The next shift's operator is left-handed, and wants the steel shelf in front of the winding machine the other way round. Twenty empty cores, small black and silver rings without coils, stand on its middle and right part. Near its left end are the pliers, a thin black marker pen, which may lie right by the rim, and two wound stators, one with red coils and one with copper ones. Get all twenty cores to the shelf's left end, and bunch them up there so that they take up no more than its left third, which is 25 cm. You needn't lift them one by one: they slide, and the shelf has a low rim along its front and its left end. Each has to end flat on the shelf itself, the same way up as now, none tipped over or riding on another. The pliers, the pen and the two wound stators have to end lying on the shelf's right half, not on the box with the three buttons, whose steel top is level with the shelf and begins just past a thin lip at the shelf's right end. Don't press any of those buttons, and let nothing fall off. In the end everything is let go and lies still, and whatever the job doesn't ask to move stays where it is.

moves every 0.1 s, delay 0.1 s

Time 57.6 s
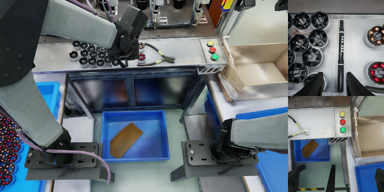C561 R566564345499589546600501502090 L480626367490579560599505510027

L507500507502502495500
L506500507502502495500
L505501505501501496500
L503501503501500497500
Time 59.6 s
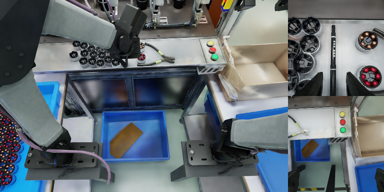C561 R566564345499589546600501502090 L482626369495578562600500507027

L496511523500500500495
L498515529502501499495
L504519523503503499500
L507521517503504498500
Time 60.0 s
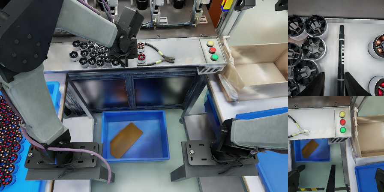C561 R566564345499589546600501502090 L479633373491580559599503511023

L509512513504504498500
L508507510504504497500
L506502507503503498500
L504501505502503499500
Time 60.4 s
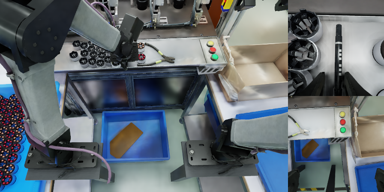C561 R566564345499589546600501502090 L480638376493579561600501510023

L503500503
L502500502
L502500502
L502500502
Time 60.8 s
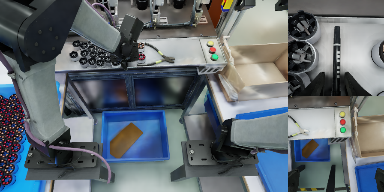C561 R566564345499589546600501502090 L480639376494578562600501509023

L502500502
L501500502
hold
hold
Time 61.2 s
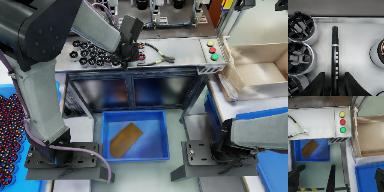C561 R566564345499589546600501502090 L481639377495578562600501507023

hold
hold
L500499500500500500478
L500499500500500500478
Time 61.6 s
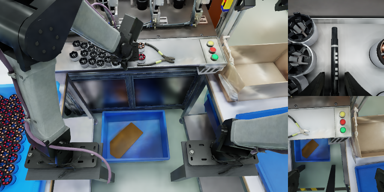C561 R566564345499589546600501502090 L481639377495578562600501507016

L500499500500500500492
L500500500500500500493
L500500500500500500493
hold
L499497499
L497495499
L491495498
L484495498
L474495496
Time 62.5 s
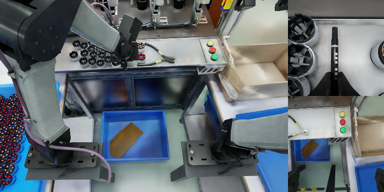C561 R566564345499589546600501502090 L480639377495578562600500507008

L466495495
L459496494
L452497493
L446497493
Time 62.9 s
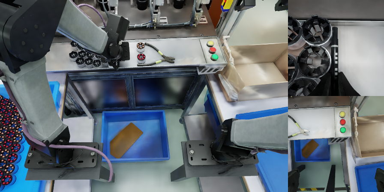C561 R566564345499589546600501502090 L471638377498578563600497506009

L443497493499500503493
L445497493499500503493
L447497493500501503493
L449497493500501503493
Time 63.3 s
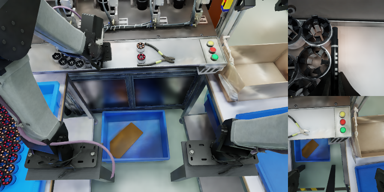C561 R566564345499589546600501502090 L454638375497578562600497508009

L450497493500502503493
L450497493500502503493
L450497493500501503493
L454497493500501503493
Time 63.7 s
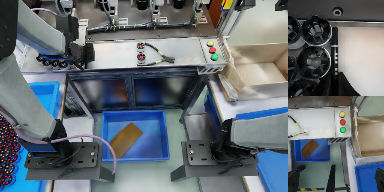C561 R566564345499589546600501502090 L439638375498578563600497508008

L458497493499501503493
L466497494499502502493
L473497494
L480498496
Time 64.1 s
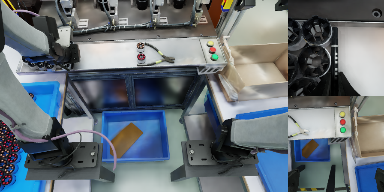C561 R566564345499589546600501502090 L426638373498577563600497507008

L485498497
L489498498
L491498498499498502493
L491498498499497503493
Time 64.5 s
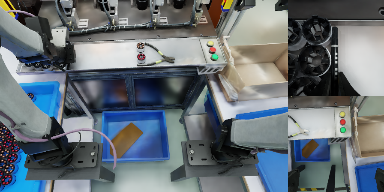C561 R566564345499589546600501502090 L424638373500577563600496504008

L491498498499497503493
L491498498499497503493
L491498498499497503493
L491498498499497503493
L491498499499497502493
L491498499499497502493
L492498499499497502493
L501497500500497502493
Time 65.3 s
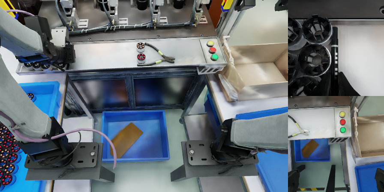C561 R566564345499589546600501502090 L424638373500578563600497504008

L509495500500498502493
L530495502500498502493
L550496504
L569496506
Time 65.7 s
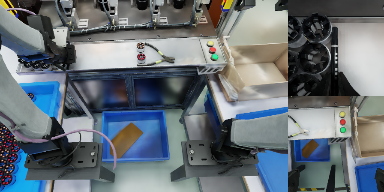C561 R566564345499589546600501502090 L425637372494579560600502507008

L583497507503501495493
L585497507503500494493
L584497507503499493493
L583499508502499492493
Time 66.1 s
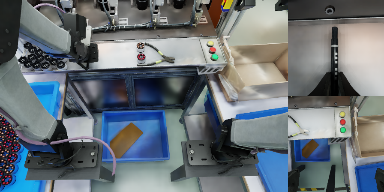C561 R566564345499589546600501502090 L446636374491579561600506506008

L581503507501499492493
L572506504500499493493
L565507501499499493493
L554507499498499493493
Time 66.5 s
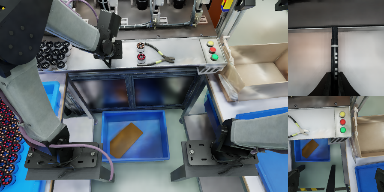C561 R566564345499589546600501502090 L467635377491577564600506507008

L546508498498500494493
L536511497498501494493
L529515495497502494493
L524515495497503494493
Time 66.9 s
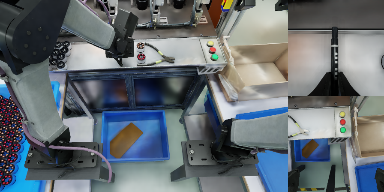C561 R566564345499589546600501502090 L475635378490576564599505510008

L523512495498503494493
L524508497499504494493
L524507497499505494493
L524507497498505493493
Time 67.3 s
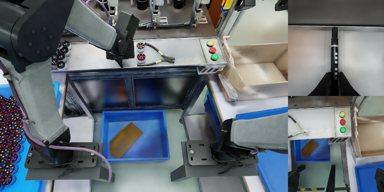C561 R566564345499589546600501502090 L475636378488577563599506512008

L525507497498505493493
L522506497499505494493
L517505498499504495493
L510502500500502496493
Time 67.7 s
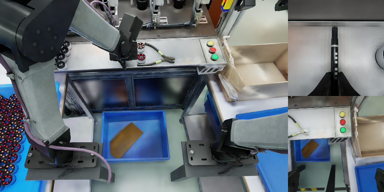C561 R566564345499589546600501502090 L479638377492578562600504509008

L504501501
L502499501
hold
hold
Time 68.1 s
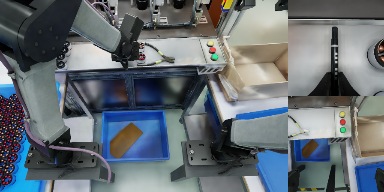C561 R566564345499589546600501502090 L481638377495578562600500508008

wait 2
L499500500500500500518
L499500500500500500518
L499500500500500500515
hold
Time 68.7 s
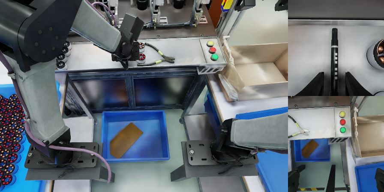C561 R566564345499589546600501502090 L481638377495578562600500507025

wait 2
L499491500
L499483499
L500461496
L501439493
L502428480
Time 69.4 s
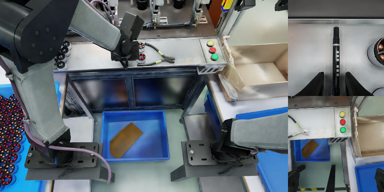C561 R566564345499589546600501502090 L481635376495579561600501507025

L502432466
L500459453498500502500
L496482450495499504500
L490500458494498505500
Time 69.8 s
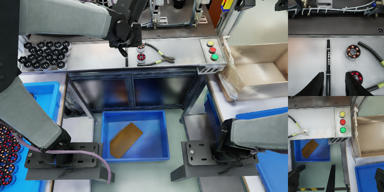C561 R566564345499589546600501502090 L485613370500575566600496505025

L488506467495497505500
L488503480498496504500
L491499488499497503500
L492497493500497502500
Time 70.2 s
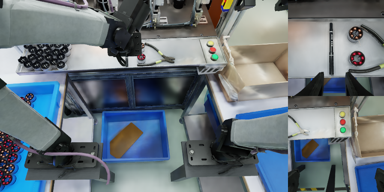C561 R566564345499589546600501502090 L484614361498578562600499505025

L493496495501498502500
L493496495
L494496496
L495496496
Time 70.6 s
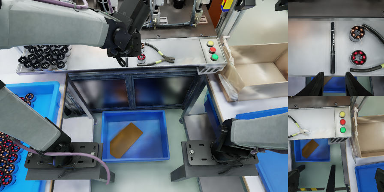C561 R566564345499589546600501502090 L484614361497578562600499506025

L496498497
L497501498
L498502499
hold
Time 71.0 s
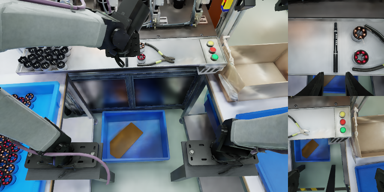C561 R566564345499589546600501502090 L482613360495578563600500507025

hold
hold
hold
hold
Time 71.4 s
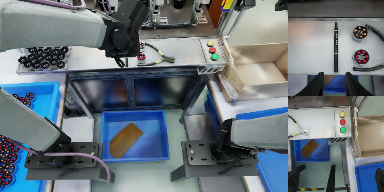C561 R566564345499589546600501502090 L482613360495578563600501507025

hold
hold
hold
hold
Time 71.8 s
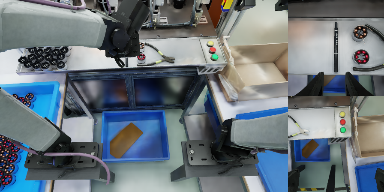C561 R566564345499589546600501502090 L482613360495578563600501507025

hold
hold
hold
hold
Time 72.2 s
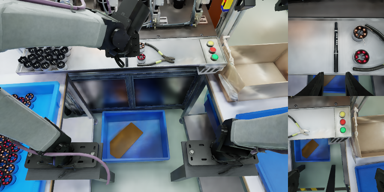C561 R566564345499589546600501502090 L482613360495578563600501507025

done
